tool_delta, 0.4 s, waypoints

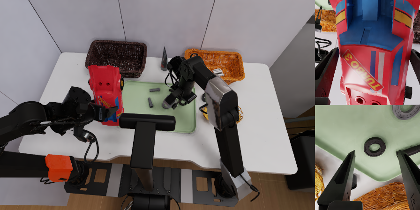R 112 728 437, -3 100 8, -67 -8 73, 54. L -185 574 322, 37 67 65, -92 17 35, 90. Camera 799, 0 87 49, 100 -1 0

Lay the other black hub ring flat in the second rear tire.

R479495513507491493501 L500500500500500500460
